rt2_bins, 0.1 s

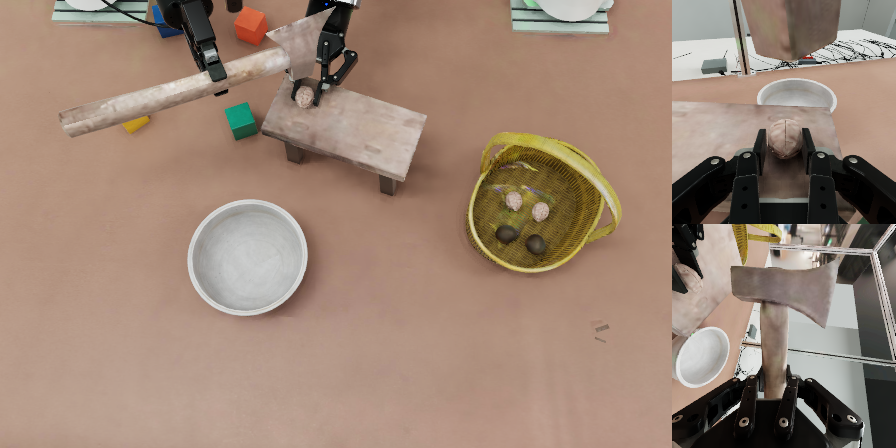R 442 -135 352, 90 43 -9, 4 13 99, 38. L 378 -21 208, 93 -24 -29, -25 -97 -1, 36. Camera 873 49 1033, -31 -2 -95, -3 100 -1

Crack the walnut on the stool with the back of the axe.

0 128 128 128 128 128 128 255 128 128 128 128 128 128 255
